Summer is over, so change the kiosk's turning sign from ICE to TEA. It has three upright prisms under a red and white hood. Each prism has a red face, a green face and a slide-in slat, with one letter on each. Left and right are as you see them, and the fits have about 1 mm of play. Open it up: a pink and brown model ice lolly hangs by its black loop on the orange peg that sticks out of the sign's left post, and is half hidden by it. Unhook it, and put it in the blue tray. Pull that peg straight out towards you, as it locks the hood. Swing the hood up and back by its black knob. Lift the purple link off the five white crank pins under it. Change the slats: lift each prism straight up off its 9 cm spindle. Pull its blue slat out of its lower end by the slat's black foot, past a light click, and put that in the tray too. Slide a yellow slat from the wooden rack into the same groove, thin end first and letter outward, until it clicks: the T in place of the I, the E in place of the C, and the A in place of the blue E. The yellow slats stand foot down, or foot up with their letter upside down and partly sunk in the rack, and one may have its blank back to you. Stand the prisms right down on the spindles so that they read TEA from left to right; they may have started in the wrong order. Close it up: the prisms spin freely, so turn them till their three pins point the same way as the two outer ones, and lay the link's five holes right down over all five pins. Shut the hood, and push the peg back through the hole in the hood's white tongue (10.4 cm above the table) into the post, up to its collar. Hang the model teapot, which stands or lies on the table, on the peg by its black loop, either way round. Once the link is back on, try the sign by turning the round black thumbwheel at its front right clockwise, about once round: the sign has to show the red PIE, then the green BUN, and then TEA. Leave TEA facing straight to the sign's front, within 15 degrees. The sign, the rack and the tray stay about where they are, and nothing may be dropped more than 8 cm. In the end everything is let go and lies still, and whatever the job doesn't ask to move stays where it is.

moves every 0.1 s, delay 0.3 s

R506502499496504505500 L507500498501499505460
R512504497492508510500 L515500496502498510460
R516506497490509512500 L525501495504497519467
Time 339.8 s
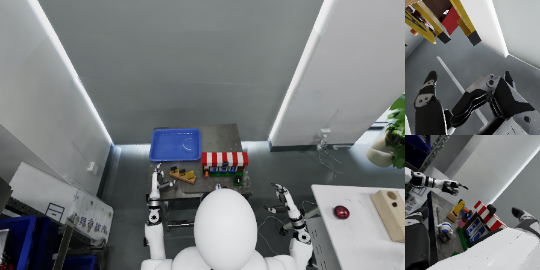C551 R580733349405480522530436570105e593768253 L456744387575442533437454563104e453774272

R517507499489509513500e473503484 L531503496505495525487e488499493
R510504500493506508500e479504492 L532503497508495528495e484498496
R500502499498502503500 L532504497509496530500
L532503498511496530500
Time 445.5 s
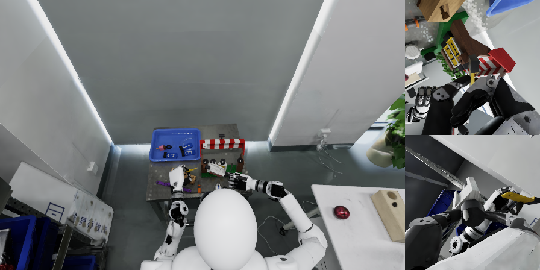C551 R529725373409460514473580554028e619743300 L482741385572529563457448574004e456772285

L493462496519492528500
L491461497519492528500
L492462497519492527500
L495463496518492527500
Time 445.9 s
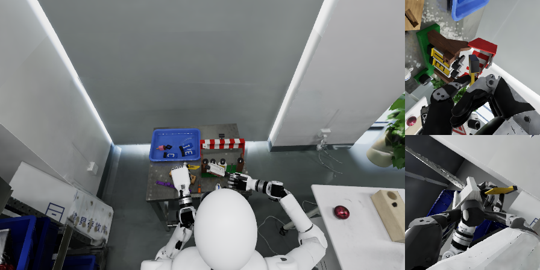C551 R529725373409460514473580554028e619743300 L482727383550534579476417551004e456772285

L503470495517493526500
L510476495516494525500
L520482493516493525500
L527483491517493525500
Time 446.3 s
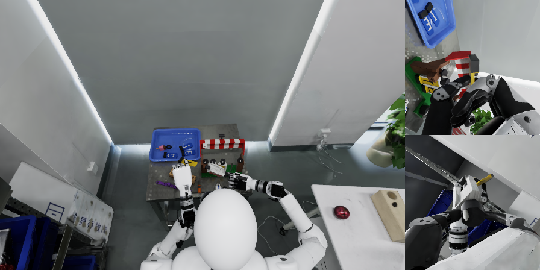C551 R529725373409460514473580554028e619743300 L479711381527527592508404526004e449771288

L528488491514495521500
L523490491512495517500
L513494495507497509500e506501499
L505498499
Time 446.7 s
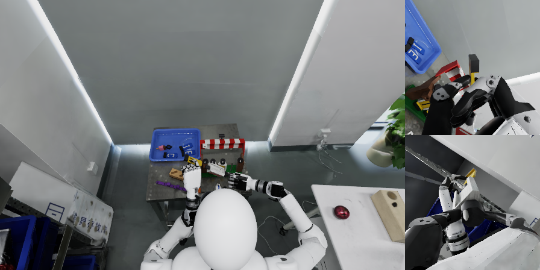C551 R529725373409460514473580554028e619743300 L487703378510512599541409507004e446769290

hold
hold
hold
hold
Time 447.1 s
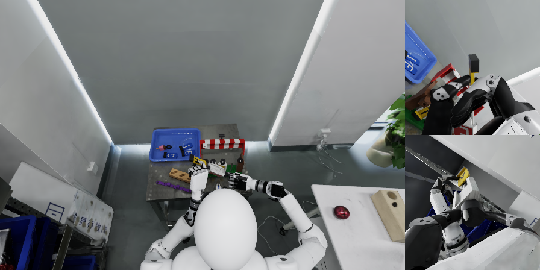C551 R529725373409460514473580554028e619743300 L492701376506504600552414501004e448769291

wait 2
L503502499497500499500
L507505497494500498500
L512507496496499499500
L516509496498499500500
L516510498
L514508498
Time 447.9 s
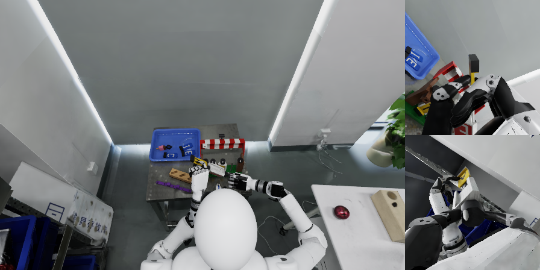C551 R529725373409460514473580554028e619743300 L493702376505509600550414505004e450770290

L509506499501501499500e498498505
L505503499503502499500e492497507
L505502500503503501500
L504503499503502500500
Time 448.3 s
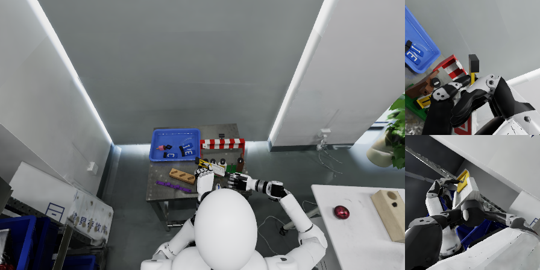C551 R529726373409460514473580554028e619743300 L499705375504510599550414506004e455771289

L508505499500500500500
L512506499498499501500
L509504499
L503502499
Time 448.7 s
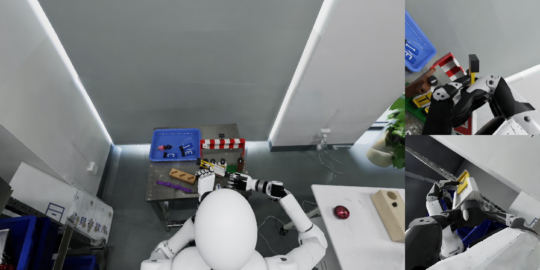C551 R529726373409460514473580554028e619743300 L500707375506506600549413502004e454770290

hold
hold
hold
hold
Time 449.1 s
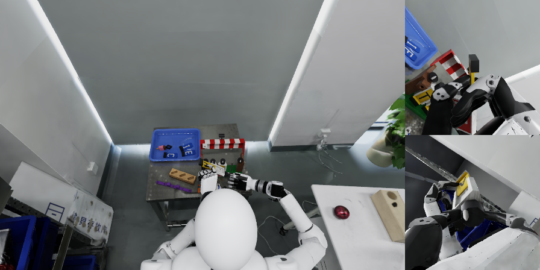C551 R529726373409460514473580554028e619743300 L503708375506508600550413504004e456771290

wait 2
L500500500500500500526
L500500500500500500526
L500500500500500500516
L500501501499500500505
L504502493
L507503484500501499500e501502492
L505500482500502498484e499502492
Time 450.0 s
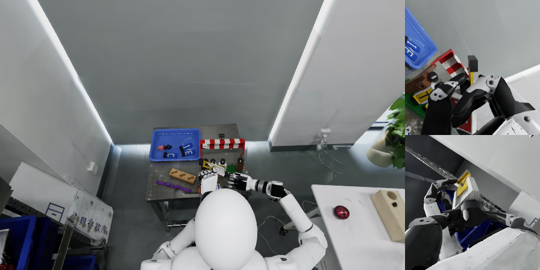C551 R529726373409460514473580554028e619743300 L503708375506508600550414504019e456771289

L500496485499502498484
L493489486496504496494
L488484485494507494505
L483478486489511490500
